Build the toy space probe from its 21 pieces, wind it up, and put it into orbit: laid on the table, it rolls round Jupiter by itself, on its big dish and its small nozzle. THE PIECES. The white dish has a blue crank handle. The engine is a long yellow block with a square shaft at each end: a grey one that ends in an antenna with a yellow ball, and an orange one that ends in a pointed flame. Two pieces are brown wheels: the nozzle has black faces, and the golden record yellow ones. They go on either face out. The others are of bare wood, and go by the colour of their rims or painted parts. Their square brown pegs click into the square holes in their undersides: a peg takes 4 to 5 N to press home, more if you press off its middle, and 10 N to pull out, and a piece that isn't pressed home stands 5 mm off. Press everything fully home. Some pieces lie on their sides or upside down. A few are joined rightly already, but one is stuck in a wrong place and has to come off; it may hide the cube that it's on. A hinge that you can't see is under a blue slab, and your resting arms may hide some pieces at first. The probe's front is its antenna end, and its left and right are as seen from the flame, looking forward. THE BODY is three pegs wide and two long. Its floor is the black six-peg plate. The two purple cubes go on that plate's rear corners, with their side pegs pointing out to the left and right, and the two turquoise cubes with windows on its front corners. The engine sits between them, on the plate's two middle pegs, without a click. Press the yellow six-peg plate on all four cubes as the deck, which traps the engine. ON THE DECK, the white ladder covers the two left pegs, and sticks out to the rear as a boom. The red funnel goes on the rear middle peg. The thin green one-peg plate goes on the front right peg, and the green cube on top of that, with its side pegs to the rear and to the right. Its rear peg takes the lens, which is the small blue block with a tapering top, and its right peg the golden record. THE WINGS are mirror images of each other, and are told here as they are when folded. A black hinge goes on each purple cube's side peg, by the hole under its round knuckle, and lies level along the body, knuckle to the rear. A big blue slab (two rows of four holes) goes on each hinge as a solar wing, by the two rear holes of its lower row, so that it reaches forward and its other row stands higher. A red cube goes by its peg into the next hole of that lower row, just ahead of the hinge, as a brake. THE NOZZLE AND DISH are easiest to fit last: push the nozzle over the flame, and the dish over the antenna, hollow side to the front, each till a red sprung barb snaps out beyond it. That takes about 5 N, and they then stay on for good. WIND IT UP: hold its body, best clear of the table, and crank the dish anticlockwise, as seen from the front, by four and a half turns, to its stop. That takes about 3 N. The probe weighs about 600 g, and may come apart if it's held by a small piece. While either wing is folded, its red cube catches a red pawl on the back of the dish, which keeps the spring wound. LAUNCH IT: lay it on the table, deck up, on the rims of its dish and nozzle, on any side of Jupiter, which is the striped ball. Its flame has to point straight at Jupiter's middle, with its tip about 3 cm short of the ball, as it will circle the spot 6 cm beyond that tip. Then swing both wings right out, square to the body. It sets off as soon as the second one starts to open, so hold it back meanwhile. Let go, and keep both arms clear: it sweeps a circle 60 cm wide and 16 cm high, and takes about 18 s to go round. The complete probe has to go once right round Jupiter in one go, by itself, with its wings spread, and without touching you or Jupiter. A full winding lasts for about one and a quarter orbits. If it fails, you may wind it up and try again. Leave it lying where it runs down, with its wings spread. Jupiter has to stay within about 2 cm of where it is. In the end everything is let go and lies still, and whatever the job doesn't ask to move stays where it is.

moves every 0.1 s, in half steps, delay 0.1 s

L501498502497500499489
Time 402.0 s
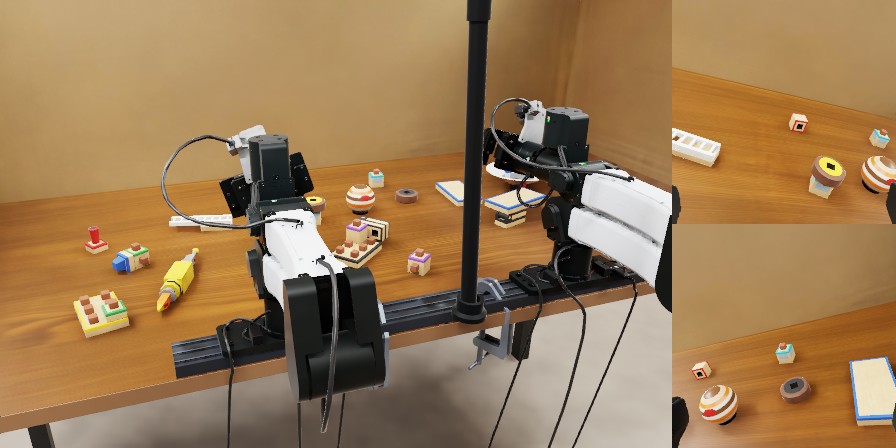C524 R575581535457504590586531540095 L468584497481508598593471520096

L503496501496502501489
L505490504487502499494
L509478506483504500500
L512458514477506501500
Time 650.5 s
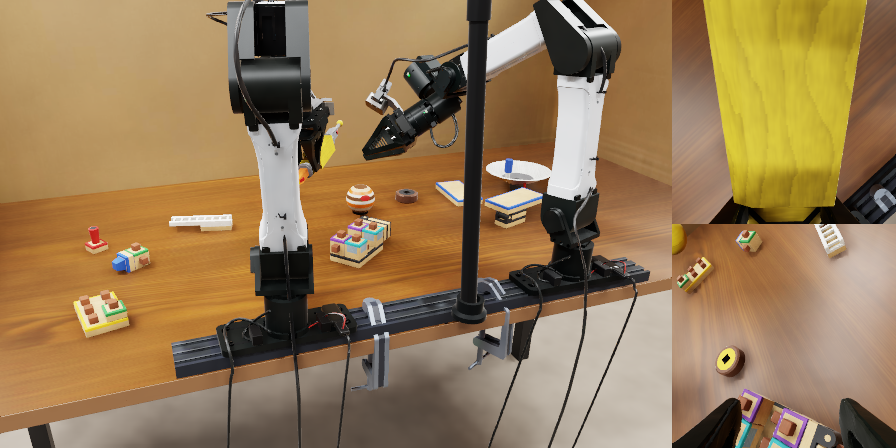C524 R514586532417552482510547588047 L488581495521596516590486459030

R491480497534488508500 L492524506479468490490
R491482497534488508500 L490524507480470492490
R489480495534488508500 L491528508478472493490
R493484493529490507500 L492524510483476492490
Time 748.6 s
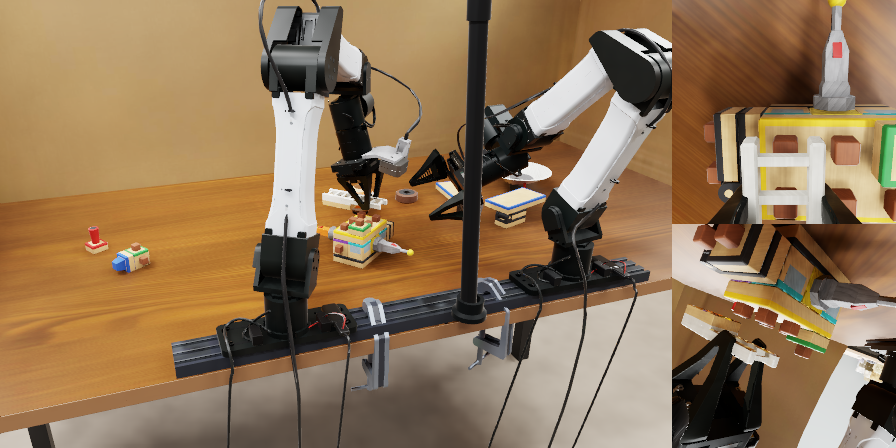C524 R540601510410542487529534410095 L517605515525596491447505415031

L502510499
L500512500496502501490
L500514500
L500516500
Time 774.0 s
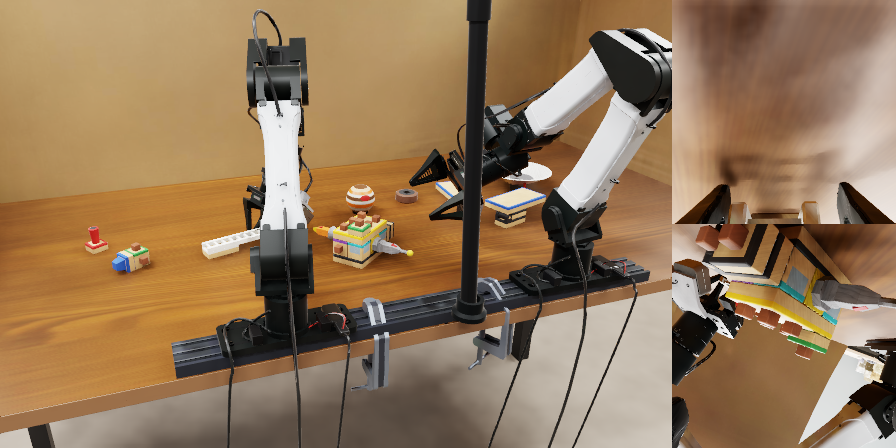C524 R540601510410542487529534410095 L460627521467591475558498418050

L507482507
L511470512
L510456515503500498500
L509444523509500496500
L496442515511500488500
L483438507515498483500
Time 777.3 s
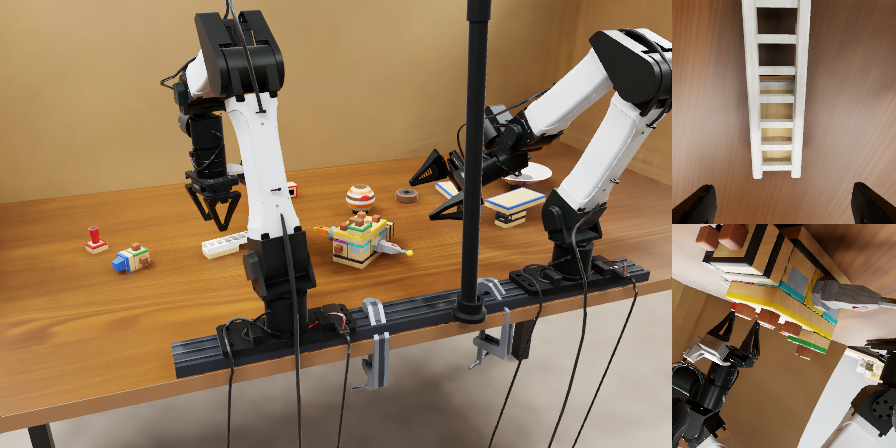C524 R540601510410542487529534410095 L443613510501600497557497418064

L502496503
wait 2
L501502502
L501504502
L502512503
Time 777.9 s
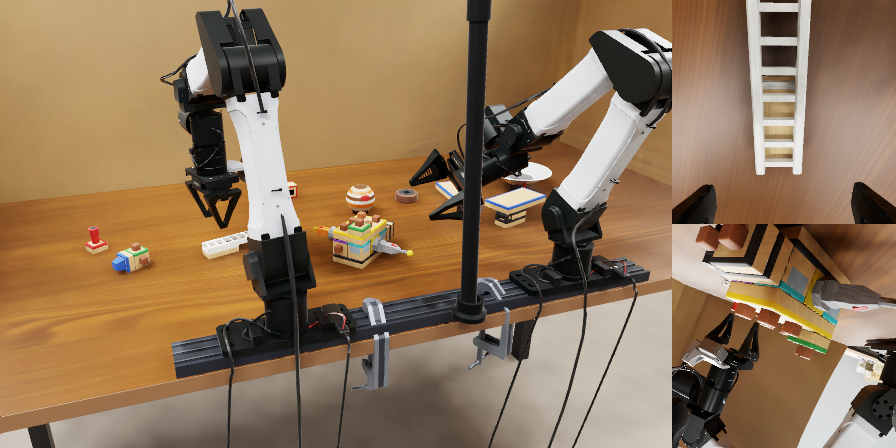C524 R540601510410542487529534410095 L443612510501600499557499418064

L502518503
L504530502
L507538503497502499500
L507546500
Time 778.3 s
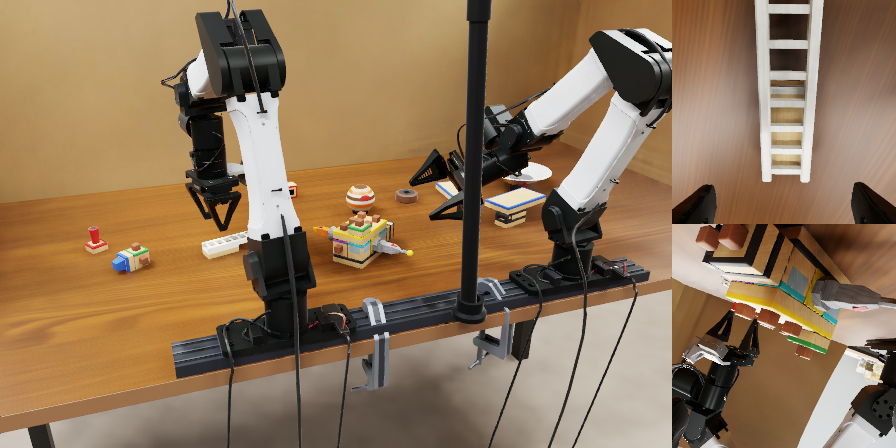C524 R540601510410542487529534410095 L442614511500600501557501418064

L506550498494502499500
L507548496493502497500
L507546493491502497500
L507542496492502496500
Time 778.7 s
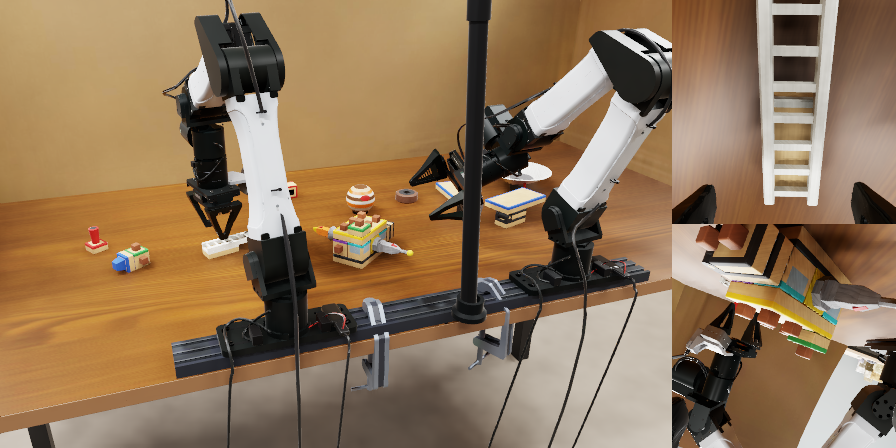C524 R540601510410542487529534410095 L442618512499600502557502418064

L507540496493502497500
L507536493493502497500
L507536493493500497500
L507536496493500497500
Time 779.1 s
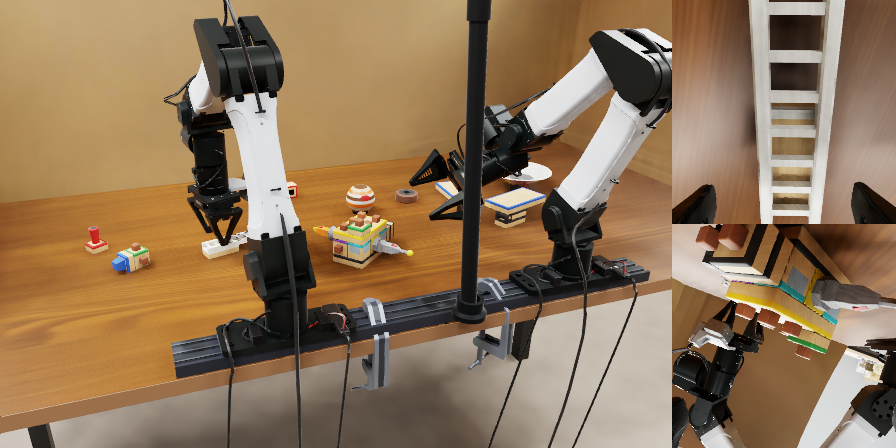C524 R540601510410542487529534410095 L442621512499600503556503417064

L505536494492500496500
L507532493491500497500
L507528496493500497500
L507526496493500497500
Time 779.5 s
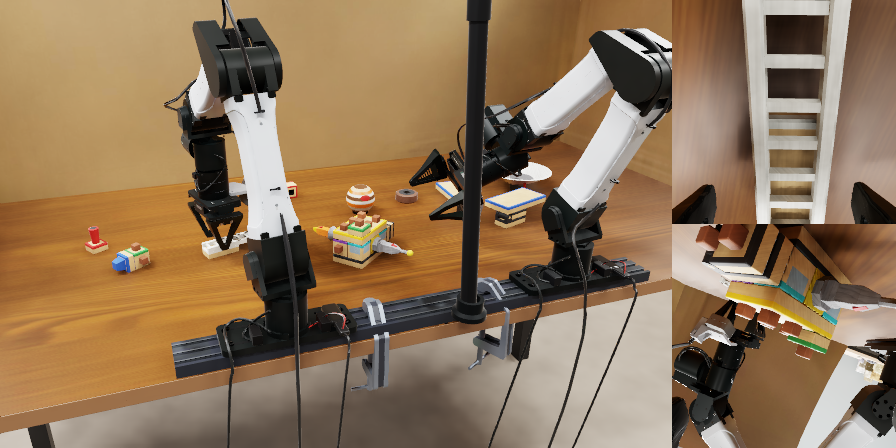C524 R540601510410542487529534410095 L442623512499600502556502417064

L505524494493500497500
L505522494493500497500
L505522494493500497500
L507522496493500497500
L507522496493500497500
L505522494493500497500
L505522494493500497500
L505522494493500497500
L507522496493500497500
L507520496493500497500
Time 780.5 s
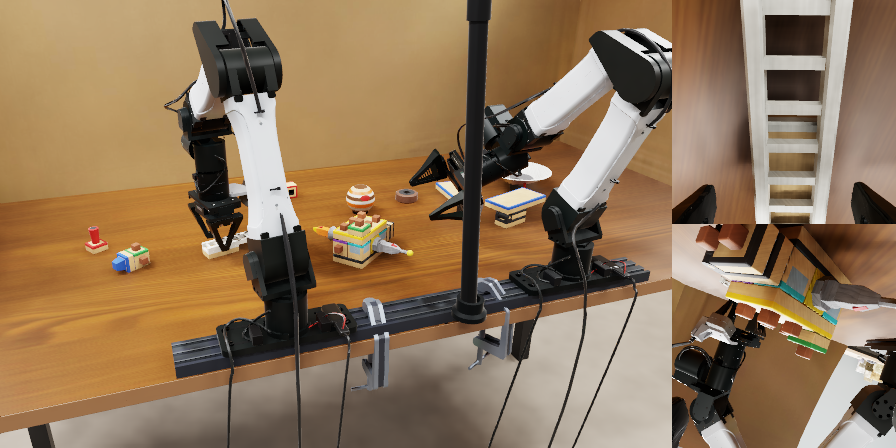C524 R540601510410542487529534410095 L442624512500600502556502417064

L505516497494500499500
L505512497
L505512497
L503512498
L503512498
L503512498
L503512498
L503512498
L503512498
L503510498
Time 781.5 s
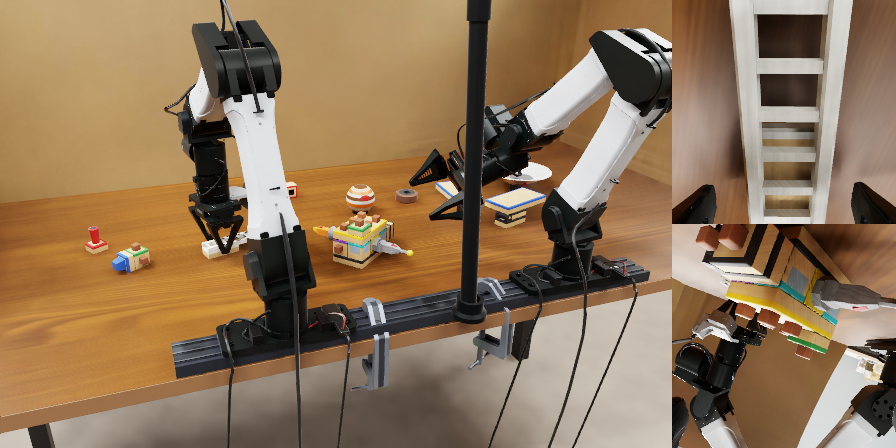C524 R540601510410542487529534410095 L443625511500600501556500417064

L503508498
L503508498
L503506498
L503506501
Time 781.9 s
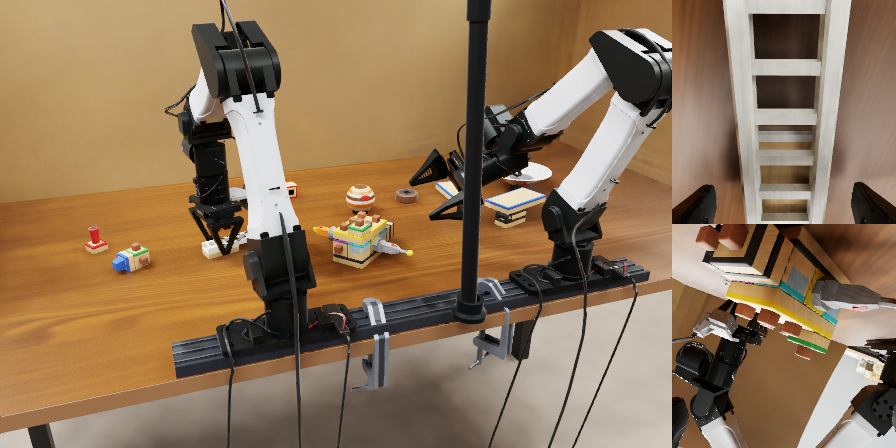C524 R540601510410542487529534410095 L443626511501600500556500417064

L503506501
L503506501
L503504501
L503504501
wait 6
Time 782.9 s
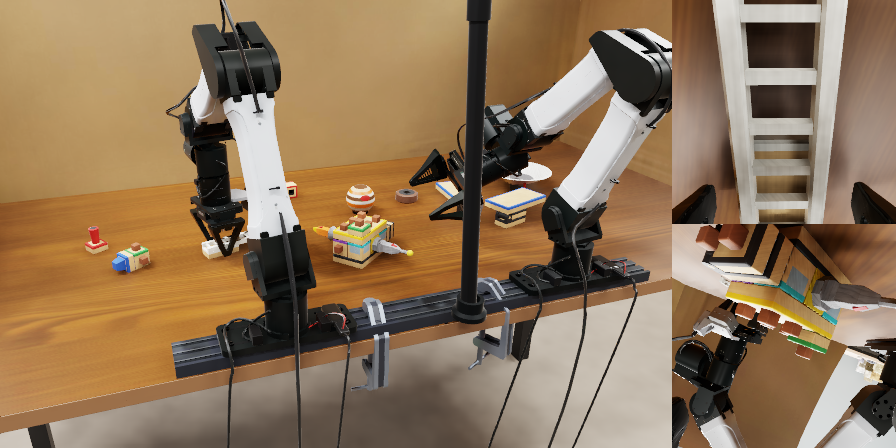C524 R540601510410542487529534410095 L443626511501600499556499417064

hold
R501500502503502498500 L498500501500500500460
R502500506505502497500 L498500501500500500460
R506498515512506492500 L498498501500500500460
